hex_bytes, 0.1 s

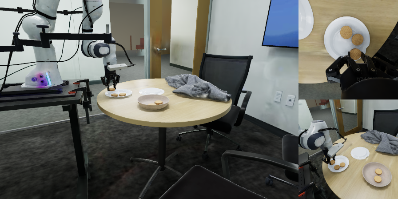R -263 373 1260, 0 100 0, -75 0 -66, 46. Camera 415, 0 34 94, 100 0 0

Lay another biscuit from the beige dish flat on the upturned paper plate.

800800800800800800EEA
